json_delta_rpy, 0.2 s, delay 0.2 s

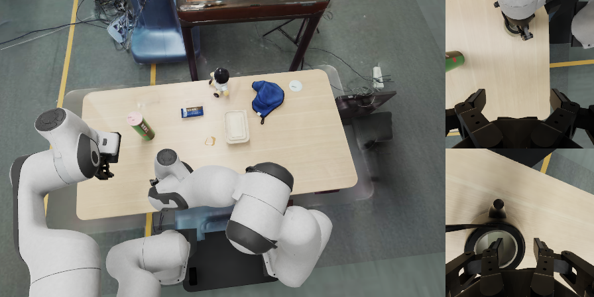R 283 266 64, -9 23 -97, -35 90 25, 42. L 309 388 351, -5 0 -100, -100 2 5, 85. Camera 77 11 1175, 31 -2 -95, -5 -100 0

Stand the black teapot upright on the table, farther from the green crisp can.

{"right": {"position": {"x": 0.0, "y": 0.2, "z": -0.5}}}
